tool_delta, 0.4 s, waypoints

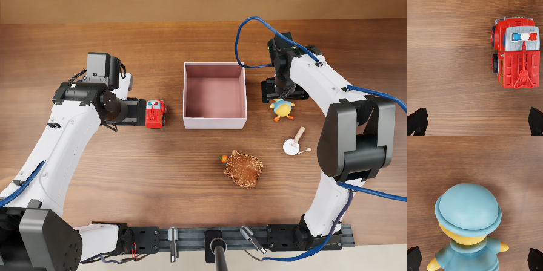R 256 725 361, 25 96 11, 97 -25 -2, 86. L -207 640 262, 0 96 26, 100 1 -1, 79. Camera 780, 0 95 30, 100 0 0

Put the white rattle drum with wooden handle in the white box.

R470526442507504524501 L500500500500500500501
